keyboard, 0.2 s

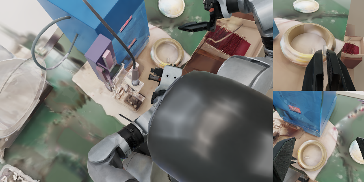R 122 524 318, -80 59 14, 20 4 98, 82. L 113 666 224, 26 39 88, 96 -5 -26, 4. Camera 718, 0 98 22, 100 0 0

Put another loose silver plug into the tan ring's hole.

L> a6 f4 w13 k3 q3 j2 x4
